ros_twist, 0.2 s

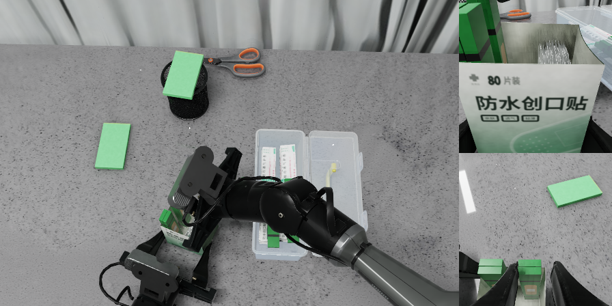R 291 109 131, 29 73 -61, 94 -34 3, 24. L 241 111 32, 92 -33 -21, -34 -94 -1, 76. Camera 3 5 859, 45 4 -89, 4 -100 -2

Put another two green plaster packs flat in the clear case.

right_twist: {linear: {x: -0.004, y: 0.010, z: -0.011}, angular: {x: 0.03, y: -0.02, z: 0.02}}
right_gripper: {position: 0.023}
left_twist: {linear: {x: 0.000, y: 0.000, z: 0.000}, angular: {x: 0.00, y: 0.00, z: 0.00}}
left_gripper: {position: 0.074}
